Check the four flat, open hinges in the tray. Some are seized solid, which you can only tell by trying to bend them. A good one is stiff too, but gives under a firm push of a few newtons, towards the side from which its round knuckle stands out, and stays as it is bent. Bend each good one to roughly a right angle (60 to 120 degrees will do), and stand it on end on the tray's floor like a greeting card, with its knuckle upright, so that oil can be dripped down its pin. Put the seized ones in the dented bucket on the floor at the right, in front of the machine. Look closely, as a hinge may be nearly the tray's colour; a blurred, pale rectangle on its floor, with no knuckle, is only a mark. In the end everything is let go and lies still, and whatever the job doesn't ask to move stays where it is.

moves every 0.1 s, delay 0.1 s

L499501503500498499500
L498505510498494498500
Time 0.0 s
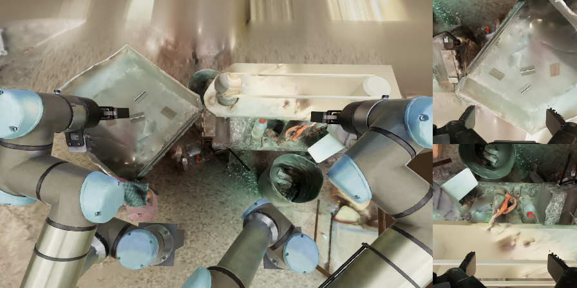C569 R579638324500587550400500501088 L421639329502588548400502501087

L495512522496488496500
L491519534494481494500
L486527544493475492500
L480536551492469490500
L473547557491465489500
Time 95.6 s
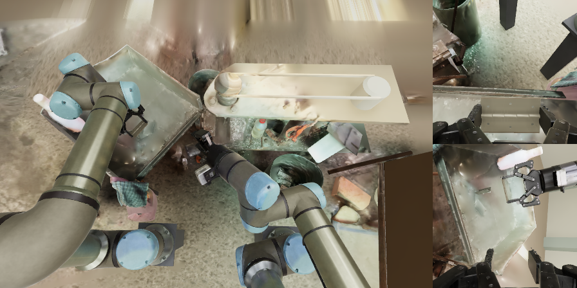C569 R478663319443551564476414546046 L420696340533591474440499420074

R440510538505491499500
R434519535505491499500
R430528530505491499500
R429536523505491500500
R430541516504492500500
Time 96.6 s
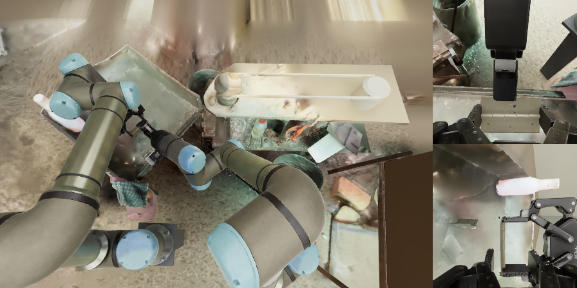C569 R422691339428543555466410526046 L420696340533591474440499420074

R490508498
R498501499
hold
hold
hold
R500499500501500500460
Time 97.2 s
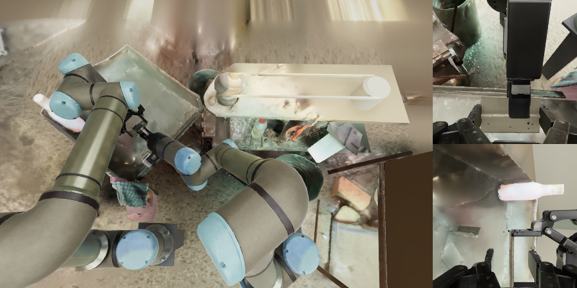C569 R420693338427542554466409526046 L420696340533591474440499420074

R500499500501500500460
R500500500500500500460
R499501499500500500471
R499501499500500500486
hold
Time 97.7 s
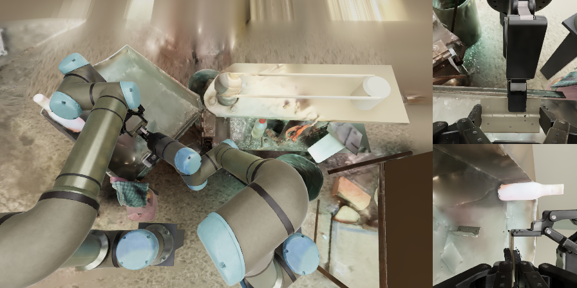C569 R420693338427542554466409525003 L420696340533591475440500420074

hold
hold
L499500500500500500514
L499501501500500500514
R500500500510494492498 L498501501500500500514
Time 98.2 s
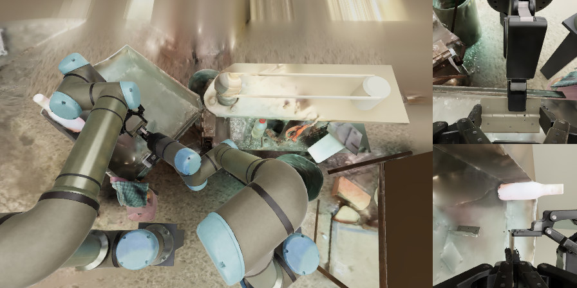C569 R420693338427542554466409525003 L420696340533591475440500420080

R500500500519489485498 L498502502500500500508
R500500500523487482498 L498501502
R500499500526485481498 L498501502
R500499501530483478498 L497501502
R500499501532482476498 L497502502
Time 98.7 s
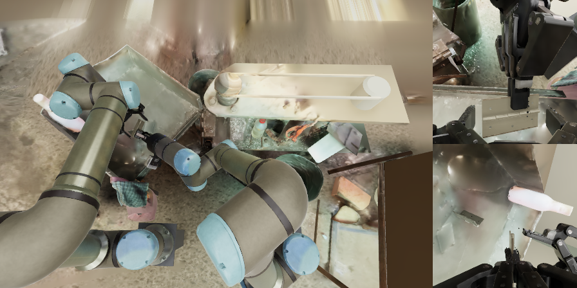C569 R420693338427542554444418490003 L420696341533591475440500420087

R501501501531482476498 L497502503
R500501501532481476498 L497501503
R500501501531481477498 L497501502
R501501501532481476498 L497501502
R501501501534481475498 L497501502
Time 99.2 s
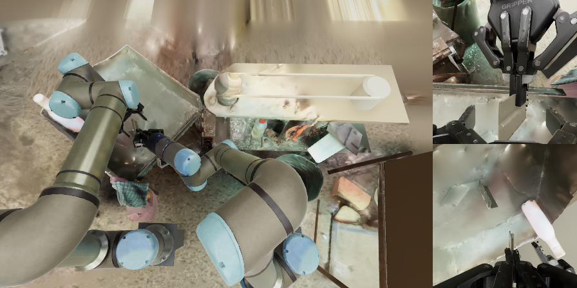C569 R419693338427542554433467434003 L419697341533591475440500420087

R501501501531483477498 L497501502
R501501501518490487498 L498501502
R501501500505497495498
hold
hold
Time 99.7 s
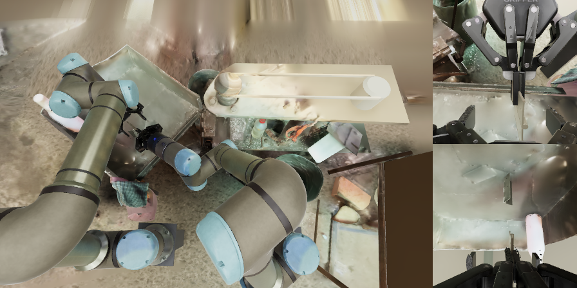C569 R420693338427542554440500420003 L418697342533591474440500420087

hold
hold
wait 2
L493491502500500500460
L486482504500500500460
L484480505500500500460
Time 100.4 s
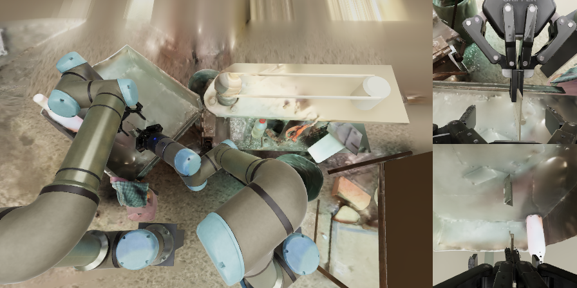C569 R420693338427543554440500420003 L416694343533591475440500420070

L487485504500500500460
L494492502500500500460
L497496501500500500460
L500500499499500500471
L500500499499500500486
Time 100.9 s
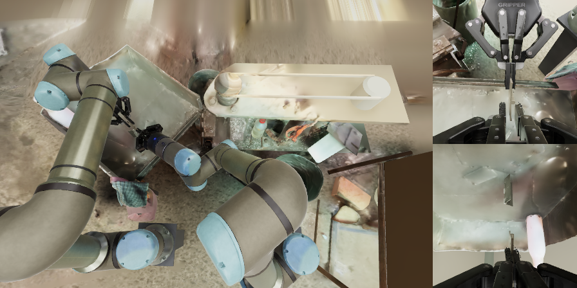C569 R420693338427543554440500420003 L413691344533591475440500420004

hold
hold
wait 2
L500500499499498500498
L500500499498495501498
L500500499497492502498
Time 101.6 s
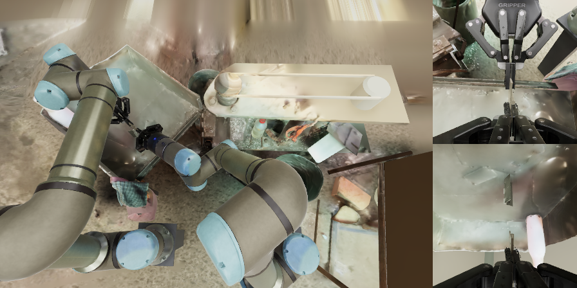C569 R420693338427543554440500420003 L413691344533591474442498419003

L500500499497492502498
L499500498497492502498
L499500498498493502498
L499500498497491503498
L499500498496489503498
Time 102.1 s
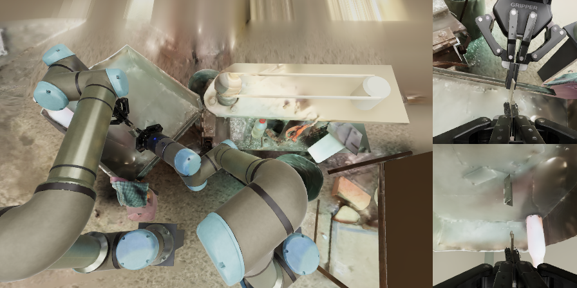C569 R420693338427543554440500420003 L412691343533591474453493412003

L499500497494484504498
L499499496493481505498
L499499496492479506498
L499499495492479506498
L499499495492479506498
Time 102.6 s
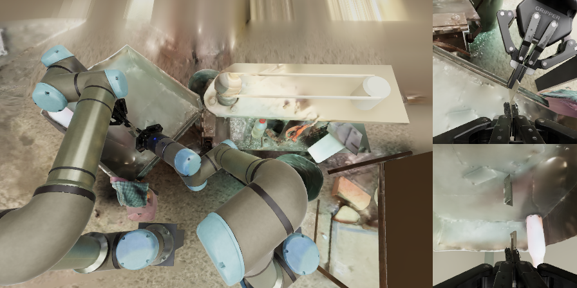C569 R420693338427543554440500420003 L412690342533591474481480404003

L499499495493479506498
L500499495492479506498
L500499495492479506498
L500499495492479506498
L501499495493480505498
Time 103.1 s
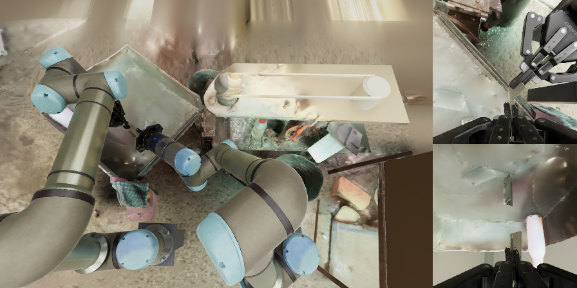C569 R420693338427543554440500420003 L411690340533591474515468407003

L501499497495487503498
L501499497496488503498
L501499497495488504498
L501499497495486504498
L501499497495488503498
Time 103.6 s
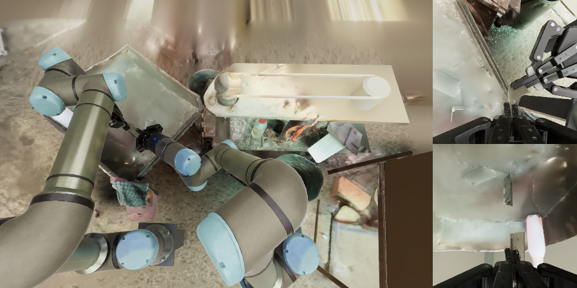C569 R420693338427543554440500420003 L411690339533591474538462415003

L501499497495488503498
L502499497495487504498
L501499498497490503498
L501499498497491503498
L502499498496490503498
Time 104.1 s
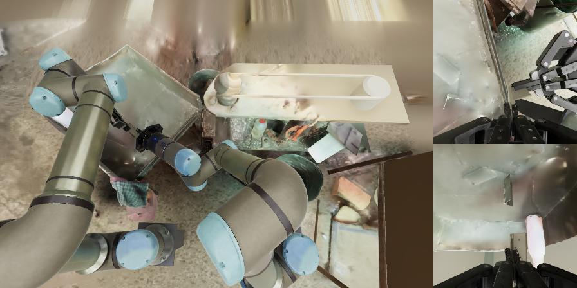C569 R420693338427543554440500420003 L412689338533591474553460425003

L502499497495487503498
L502499498497491502498
L502499498497490502498
L502499498496489503498
L502499498495486504498
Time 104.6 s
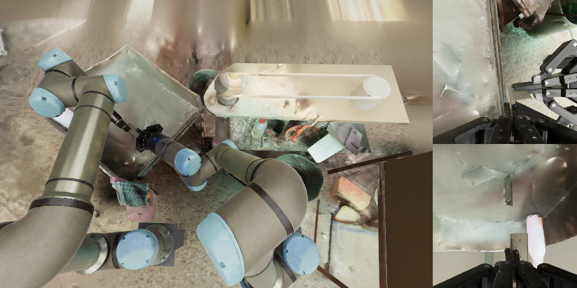C569 R420693338427543554440500420003 L412689337534591474567458439003

L502499498496491502498
L501499499498496501498
hold
hold
hold
